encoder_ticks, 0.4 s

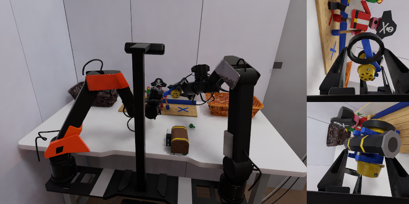R joints 22 100 -53 -25 20 51, 401 -109 166, 67 63 -38, 10 -58 -81, 58. L joints -65 120 -55 -50 65 -114, 338 -4 127, 99 2 -16, 15 19 97, 57. Camera -556 -117 520, 90 13 -41, 14 -99 1
2294,3185,1446,1763,2277,2629,58,1309,3412,1419,1479,2782,746,57

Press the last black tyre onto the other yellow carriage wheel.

2294,3185,1446,1763,2277,2629,18,1235,3490,1335,1349,2829,672,16
